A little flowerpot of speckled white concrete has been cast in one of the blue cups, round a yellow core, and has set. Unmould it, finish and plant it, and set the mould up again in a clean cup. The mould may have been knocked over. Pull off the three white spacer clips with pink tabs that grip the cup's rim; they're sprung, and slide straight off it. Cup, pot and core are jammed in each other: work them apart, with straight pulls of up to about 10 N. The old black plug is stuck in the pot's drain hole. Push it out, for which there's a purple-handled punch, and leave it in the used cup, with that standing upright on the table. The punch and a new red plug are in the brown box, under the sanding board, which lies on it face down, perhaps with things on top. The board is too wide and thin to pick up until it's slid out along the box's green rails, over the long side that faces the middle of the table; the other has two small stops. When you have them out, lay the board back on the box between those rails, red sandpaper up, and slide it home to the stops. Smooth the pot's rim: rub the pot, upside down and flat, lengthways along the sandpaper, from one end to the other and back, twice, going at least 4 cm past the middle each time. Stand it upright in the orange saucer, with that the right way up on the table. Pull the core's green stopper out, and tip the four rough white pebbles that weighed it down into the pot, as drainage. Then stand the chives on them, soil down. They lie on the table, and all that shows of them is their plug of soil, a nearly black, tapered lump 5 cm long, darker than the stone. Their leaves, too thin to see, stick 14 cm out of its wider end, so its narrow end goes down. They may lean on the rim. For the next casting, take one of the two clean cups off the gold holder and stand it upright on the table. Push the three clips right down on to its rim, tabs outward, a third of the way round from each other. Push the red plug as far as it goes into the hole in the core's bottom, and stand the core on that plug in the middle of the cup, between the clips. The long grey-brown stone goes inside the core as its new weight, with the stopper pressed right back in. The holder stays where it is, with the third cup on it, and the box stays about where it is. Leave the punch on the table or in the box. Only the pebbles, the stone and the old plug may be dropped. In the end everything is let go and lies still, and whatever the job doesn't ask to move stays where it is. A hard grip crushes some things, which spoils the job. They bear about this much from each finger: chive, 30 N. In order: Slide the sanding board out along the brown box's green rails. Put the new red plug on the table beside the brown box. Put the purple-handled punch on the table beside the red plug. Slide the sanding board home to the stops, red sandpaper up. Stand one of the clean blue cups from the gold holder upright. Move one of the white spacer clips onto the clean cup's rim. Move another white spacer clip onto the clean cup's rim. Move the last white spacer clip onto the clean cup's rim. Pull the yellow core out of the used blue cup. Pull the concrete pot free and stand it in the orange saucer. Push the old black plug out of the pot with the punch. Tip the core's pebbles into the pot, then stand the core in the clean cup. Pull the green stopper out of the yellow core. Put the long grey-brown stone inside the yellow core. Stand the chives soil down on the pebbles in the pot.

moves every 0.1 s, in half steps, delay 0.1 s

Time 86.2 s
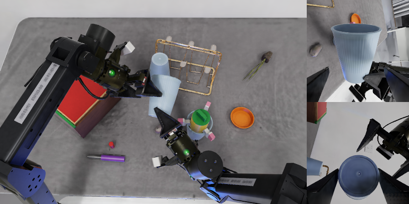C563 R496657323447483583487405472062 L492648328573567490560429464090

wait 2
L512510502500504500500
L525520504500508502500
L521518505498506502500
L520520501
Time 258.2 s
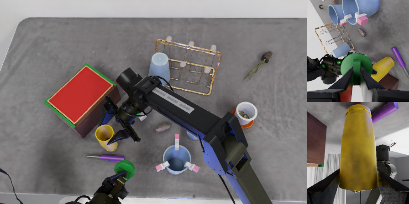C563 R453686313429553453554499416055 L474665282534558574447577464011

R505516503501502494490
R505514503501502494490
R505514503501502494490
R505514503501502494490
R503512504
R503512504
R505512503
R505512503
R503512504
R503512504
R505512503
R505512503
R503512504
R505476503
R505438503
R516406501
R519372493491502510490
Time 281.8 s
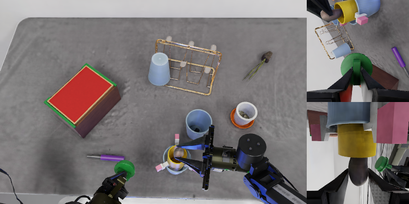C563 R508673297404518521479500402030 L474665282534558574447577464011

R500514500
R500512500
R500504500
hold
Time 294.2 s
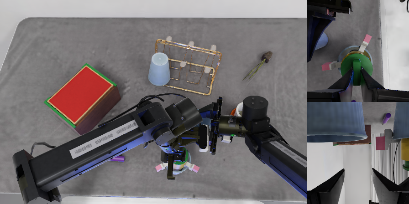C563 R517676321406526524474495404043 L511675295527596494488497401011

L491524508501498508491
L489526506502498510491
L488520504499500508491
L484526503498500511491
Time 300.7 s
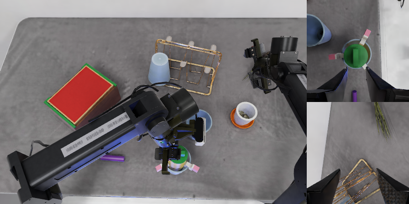C563 R573679373490576564530564429057 L507667297525597495489497401030

R552532546492492453500
R554534542488492453500
R553536540488492453500
R553538538486490454500
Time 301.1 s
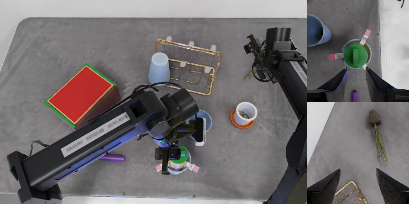C563 R582685383508579561550550429057 L507667297525597495489497401030

R551540536484490454500
R552542534481490457500
R552544532481490457500
R549546526479492461500
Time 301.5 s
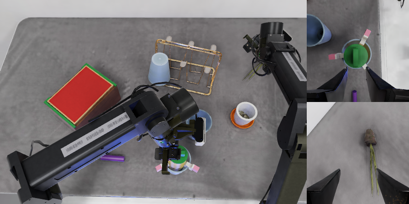C563 R591692390525580555565528430057 L507667297525597495489497401030

R546540521482494464500
R539534516483494472500
R528522510489496482500
R521522507492498487500
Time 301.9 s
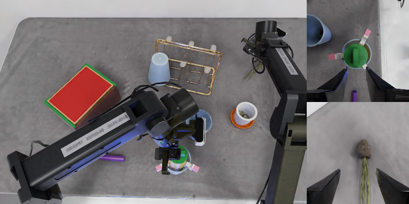C563 R598698395537579549572509431057 L507667297525597495489497401030

R519522507494498491500
R519524507494500491500
R517520507497500492500
R515516506497500492500
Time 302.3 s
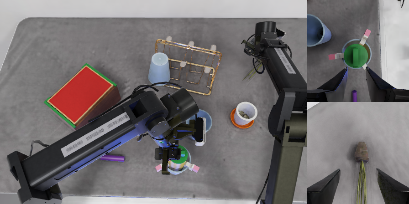C563 R600702397540579547573504432057 L507667297525597495489497401030

R515516508497500494500
R515516508497500494500
R515518506497500494500
R512514502497500494500
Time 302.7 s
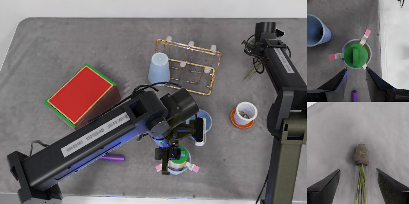C563 R601704398540578547574502433057 L507667297525597495489497401030

R510508500
R508504501
R506504501
R506504501
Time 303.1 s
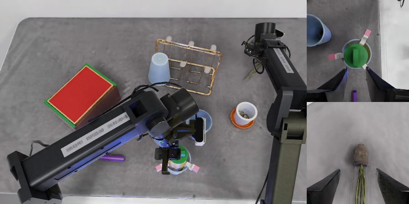C563 R602704398541578547574501433057 L507667297525597495489497401030

R506506499
R504504499
R504504499
R502504500
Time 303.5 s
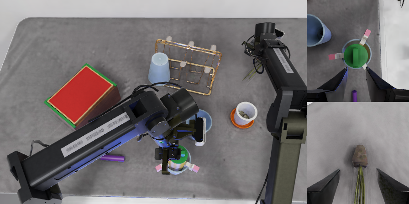C563 R603705398542578546574500433057 L507667297525597495489497401030

hold
hold
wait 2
R509514507500506500500
R514526514500510500500
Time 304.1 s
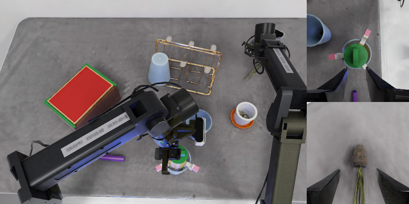C563 R603705399543578546574500432057 L507667297525597495489497401030

R516532512498512500500
R513524504498510502500
R509514503500506502500
R509512505
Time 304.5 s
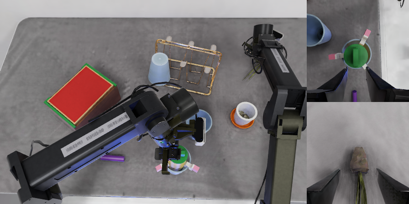C563 R605710401545578544570499429057 L507667297525597495489497401030

R509512507
R508512509
R508512509
R507512507
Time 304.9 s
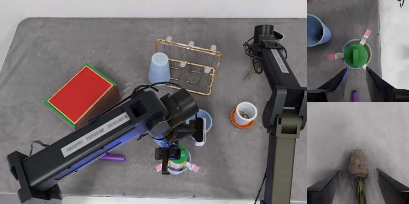C563 R607713402545578543569500428057 L507667297525597495489497401030

R505512503
R502506502
hold
hold
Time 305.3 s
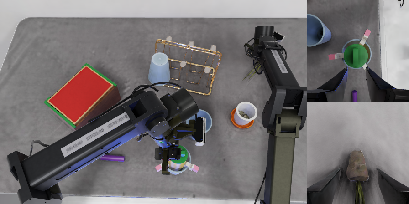C563 R608714402546578543569500428057 L507667297525597495489497401030

hold
hold
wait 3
R500500500500500500495
R498500500500500500495
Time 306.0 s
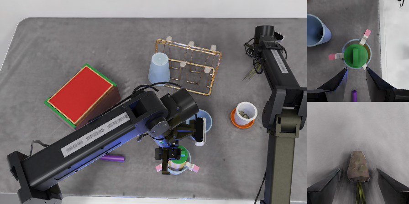C563 R608714403545578543569500428057 L507667297525597495489497401030

R500500500500500500490
R500500500500500500490
R498500500500500500490
R500500500500500500490
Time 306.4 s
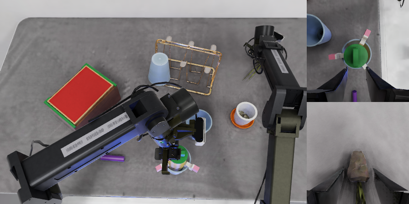C563 R608714403545578543569500428043 L507667297525597495489498401030

R500500500500502500490
R500500500500500500490
R500500498498500500490
R500502498498500500490
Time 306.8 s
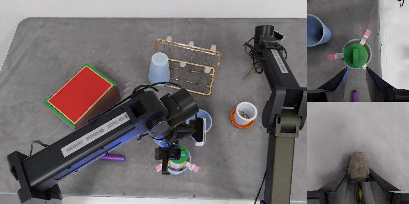C563 R608714403545578543569500428031 L507667297525597495489497401030

R500502498498500500490
R500500500500500500495
R500500500500500500495
R500502500500500500495
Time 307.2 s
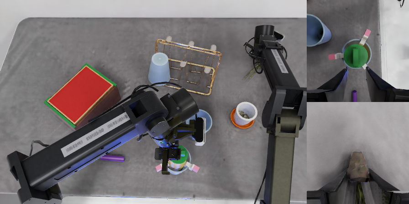C563 R608714403545578543569500428031 L507667297525597495489497401030

R500502500500500500505
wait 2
R500462498
R500426498
R494428479493502509500
R489446459487504518500
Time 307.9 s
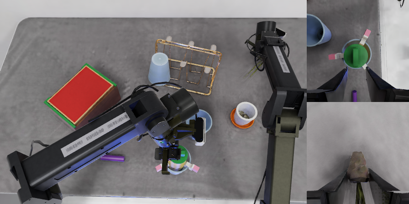C563 R608708402545579542569500428031 L507667297525597495489498401030

R485468444485508531500
R480476438488512538500
R474468443495514541500
R473462446499516541500
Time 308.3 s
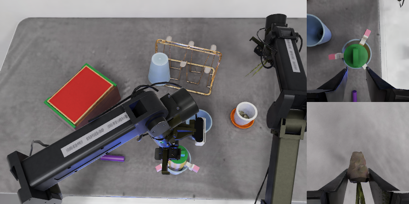C563 R605702393530589534565507424031 L507667297525597495489497401030

R469462446499516543500
R467464447497518543500
R467466445495518541500
R466470441492518540500
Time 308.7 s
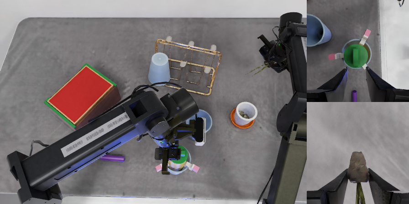C563 R599696383509595530552521417031 L507667297525597495489497401030

R463474437490520540500
R463474435490520540500
R461476434488520538500
R461476434486520537500
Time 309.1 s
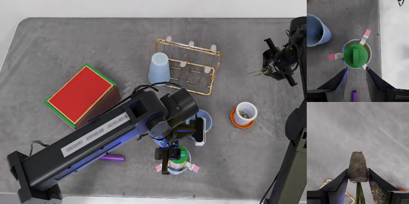C563 R593692372488596524535527410031 L507667297525597495489498401030

R460474432484520537500
R460474432484522537500
R458470432482522537500
R459468434482522535500
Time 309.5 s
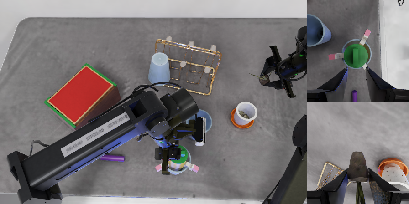C563 R586688360469593517517523404031 L507667297525597495489498401030

R459466436482522535500
R457466436484522535500
R458466440484524535500
R458464442482524535500
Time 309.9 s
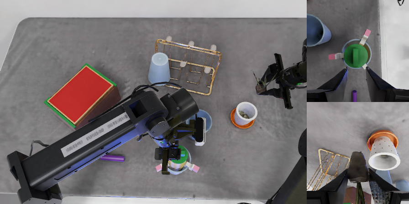C563 R578682347450585513497514401031 L507667297525597495489498401030

R474474464488516524500
R474480466489514522500
R474486464490516524500
R474484466490516524500
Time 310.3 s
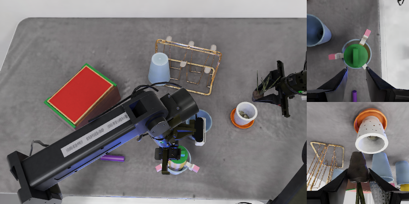C563 R573680341439578513485505401031 L507667297525597495489498401030

R483496481494510515500
R490506489497506509500
R495510495
R495506495
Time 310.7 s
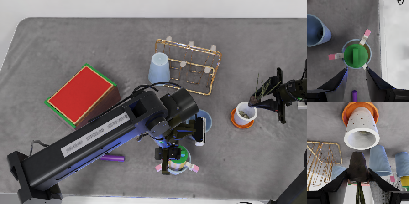C563 R571682338435574514481501402031 L507667297525597495489498401030

R493504495
R493504495499502504500
R493504495
R493502493
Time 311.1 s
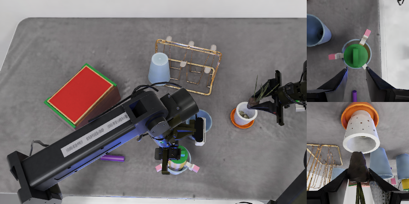C563 R571684338434574514480501402031 L507667297525597495489498401030

R495498495
R495494495
R495492495
R495492495
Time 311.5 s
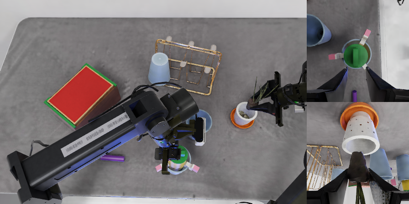C563 R571685338434574514480501402031 L507667297525597495489498401030

R495492495
R495492495
R495494495
R497494496
hold
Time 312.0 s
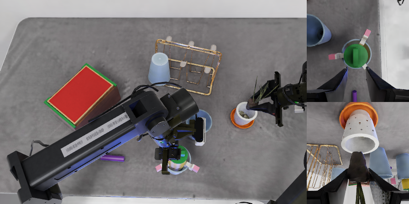C563 R570685338434573514480500402031 L507667297525597495489498401030

hold
hold
hold
R498514500
R498528500
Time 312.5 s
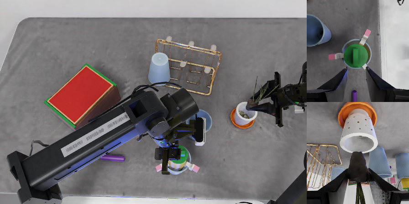C563 R570685337433573514479500402031 L507667297525597495489498401030

R498524500
R501522504
R501524504
R500526502
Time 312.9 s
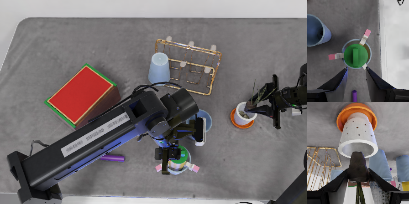C563 R570689337433573514479500402031 L507667297525597495489498401030

R500518502
R500516502
R500518502
R500522502
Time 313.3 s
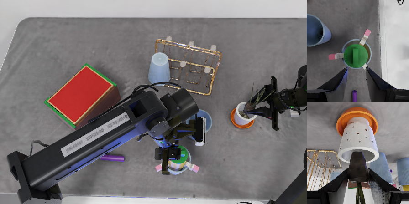C563 R570691337433573514479500402031 L507667297525597495489498401030

R498522502
R498518502
R500512502
R500508502
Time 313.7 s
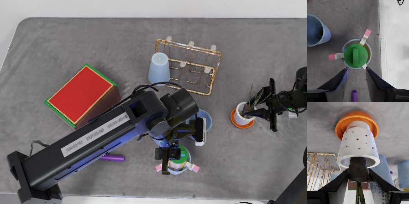C563 R570694337433573514479500402031 L507667297525597495489498401030

R500506500
R500506500
R500506500
R500504502
R500504500
hold
